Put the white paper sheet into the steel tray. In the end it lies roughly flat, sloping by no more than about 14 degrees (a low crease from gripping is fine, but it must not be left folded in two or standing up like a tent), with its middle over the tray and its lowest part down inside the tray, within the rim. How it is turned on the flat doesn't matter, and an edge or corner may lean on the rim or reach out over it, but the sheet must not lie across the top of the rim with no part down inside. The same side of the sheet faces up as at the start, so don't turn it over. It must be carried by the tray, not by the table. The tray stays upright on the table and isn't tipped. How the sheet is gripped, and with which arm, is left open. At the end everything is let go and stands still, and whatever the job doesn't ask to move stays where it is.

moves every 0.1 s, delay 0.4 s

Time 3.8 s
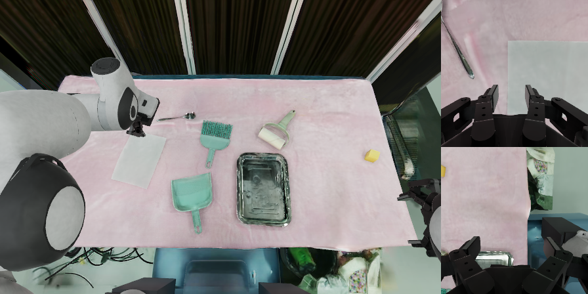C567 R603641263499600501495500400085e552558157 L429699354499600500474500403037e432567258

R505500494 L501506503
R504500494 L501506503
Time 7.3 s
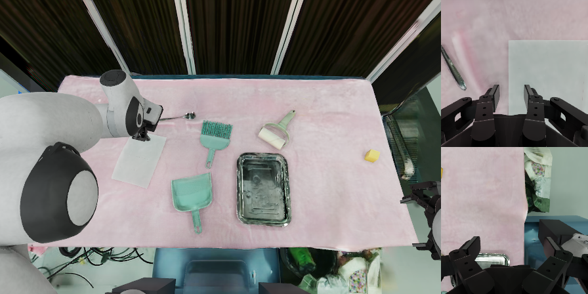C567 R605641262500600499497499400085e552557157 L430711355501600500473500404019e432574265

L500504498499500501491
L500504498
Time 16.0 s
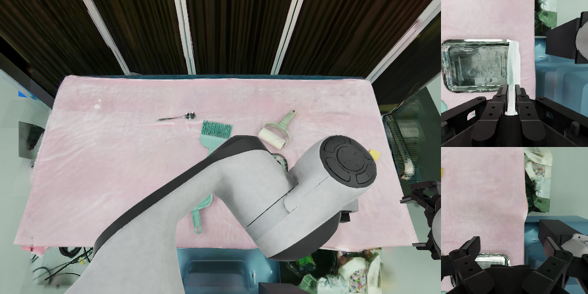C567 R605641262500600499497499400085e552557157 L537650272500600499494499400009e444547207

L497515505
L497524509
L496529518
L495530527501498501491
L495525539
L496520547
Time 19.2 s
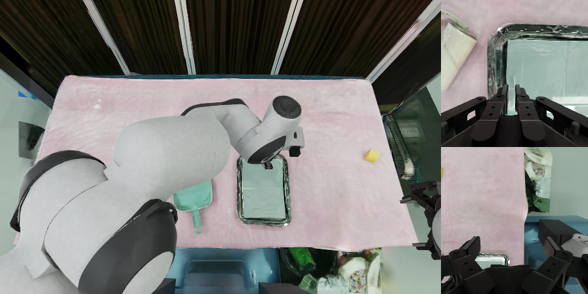C567 R605641262500600499497499400085e552557157 L538703323500600498498498400009e462576259

L499496507502502500517
L499495507502502500506
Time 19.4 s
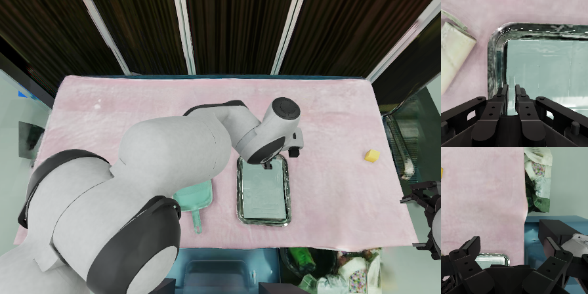C567 R605641262500600499497499400085e552557157 L538704323500600498498498400009e462578260

L499495507502502500500
L499495506502502500500
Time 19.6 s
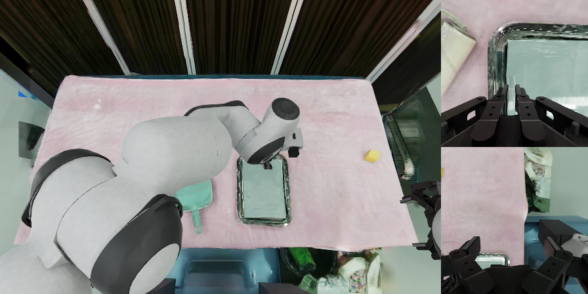C567 R605641262500600499497499400085e552557157 L538705323500600498498498400020e463578260

L498496506502502500500
L498496506502502500500
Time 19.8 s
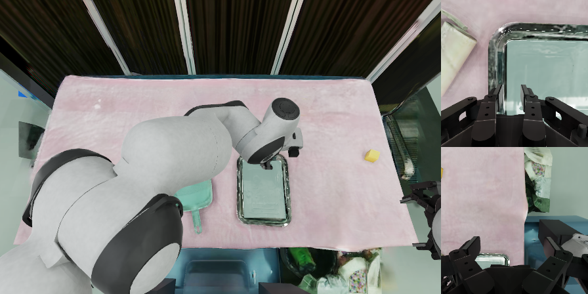C567 R605641262500600499497499400085e552557157 L538705323500600498498498400026e463578260

L498496506502502500500
L498496506502502500500
L498496506502502500500
L498492505
L498489503
L499480501501502500540
L498471500500501500540
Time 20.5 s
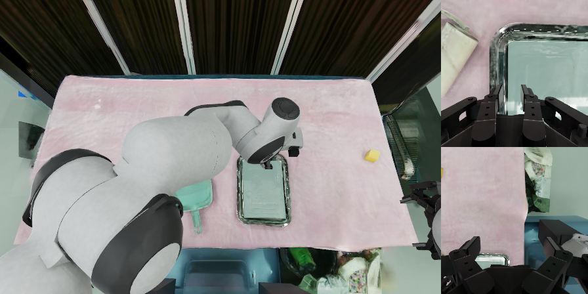C567 R605641262500600499497499400085e552557157 L538705324500600499498499400026e463578260

L497457498500501501540
L496446495499501501540
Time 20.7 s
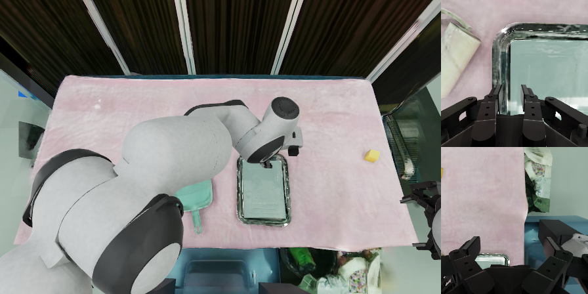C567 R605641262500600499497499400085e552557157 L538704325500600499497499400026e463578260

L496441492498500501531
L496440490498500500519
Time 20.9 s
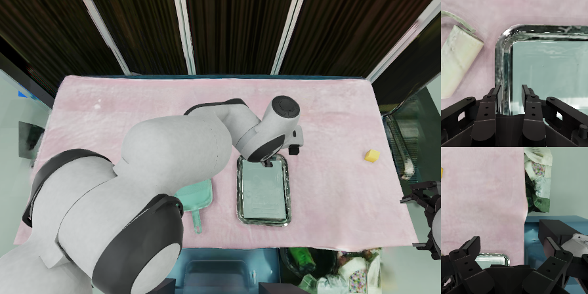C567 R605641262500600499497499400085e552557157 L539703326501600500497501400041e463578260

L495448489497500499506
L495457489496500499500
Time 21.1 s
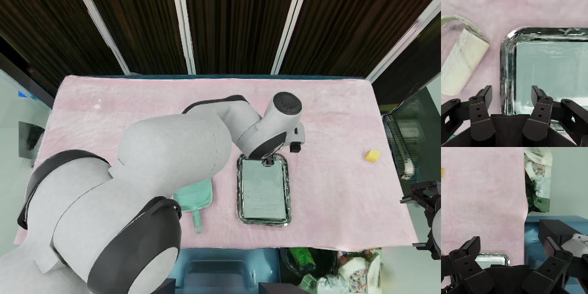C567 R605641262500600499497499400085e552557157 L539697328500600502496502400066e462575258

L494469489496500499500
L495478489496500499500
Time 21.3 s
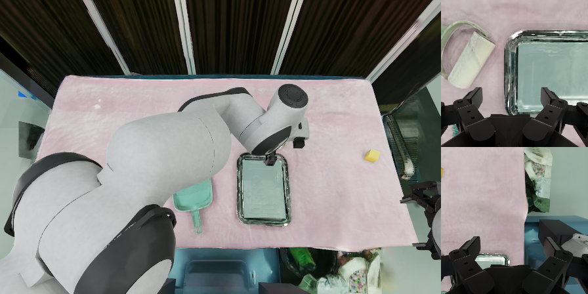C567 R605641262500600499497499400085e552557157 L539689328499600503496503400084e461572255

L496486490496500499500
L496491489495500499500
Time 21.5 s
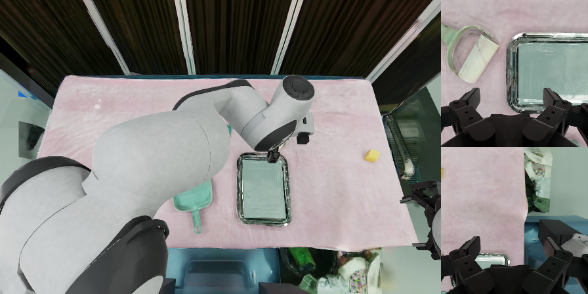C567 R605641262500600499497499400085e552557157 L539682328499600503496503400084e460569253

L496493489495499499500
L496493490496499498500
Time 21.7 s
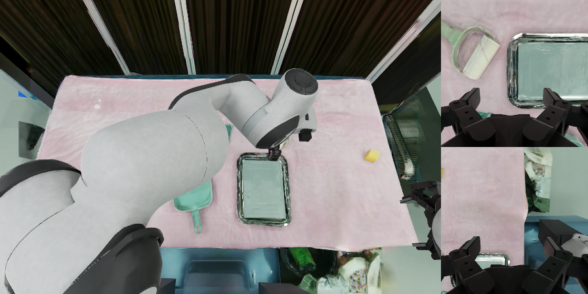C567 R605641262500600499497499400085e552557157 L539679328499600504496504400084e459568251

L497493491496499498500
L497493491496500498500
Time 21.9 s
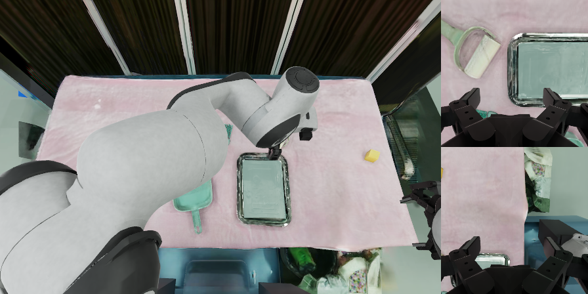C567 R605641262500600499497499400085e552557157 L539678328499600504496504400084e459568251

L497493490496500498500
L497493490496500498500
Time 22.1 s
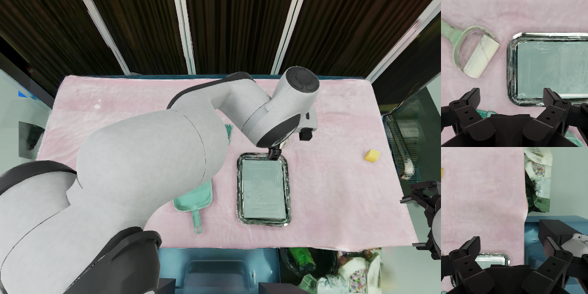C567 R605641262500600499497499400085e552557157 L539678328499600503496503400084e459568251

L497493490496499498500
L497493490496499498500
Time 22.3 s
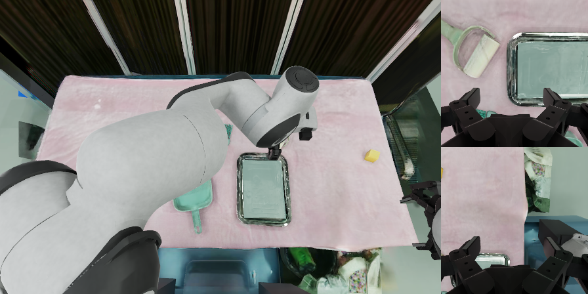C567 R605641262500600499497499400085e552557157 L539678328499600503496503400084e459568251

L497493490496500498500
L497493490496500499500
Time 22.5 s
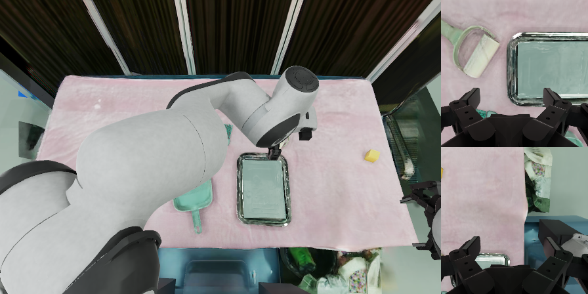C567 R605641262500600499497499400085e552557157 L539678328499600503496503400084e459568251

L497493490496500499500
L497493490496499499500
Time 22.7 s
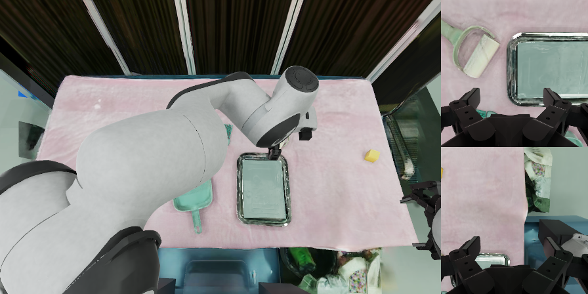C567 R605641262500600499497499400085e552557157 L539678328499600503496503400084e459568251

L497493491496499499500
L497493491496499499500
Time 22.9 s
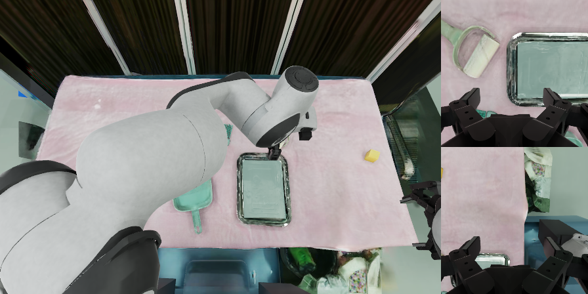C567 R605641262500600499497499400085e552557157 L539678328499600503496503400084e459568251

L497493491496499498500
L497493491496499498500
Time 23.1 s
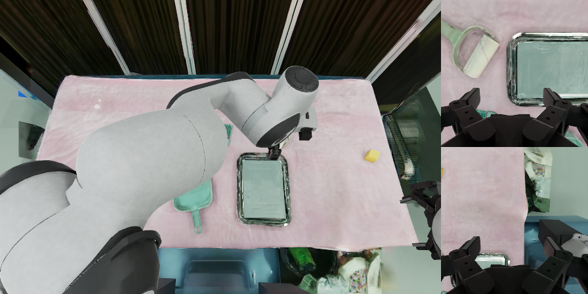C567 R605641262500600499497499400085e552557157 L539678327499600503496503400084e459568251

L497493491496500498500
L498493491497500499500
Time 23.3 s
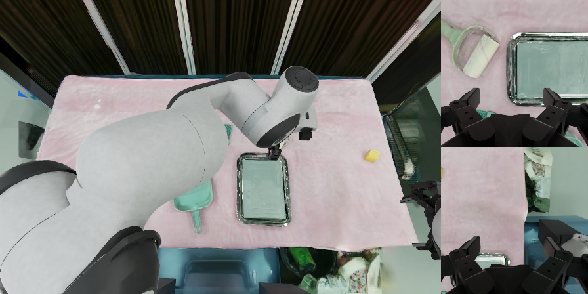C567 R605641262500600499497499400085e552557157 L539678327499600503496503400084e459568251

L498493490497500499500
L498493490497500499500
L497493491497499499500
done
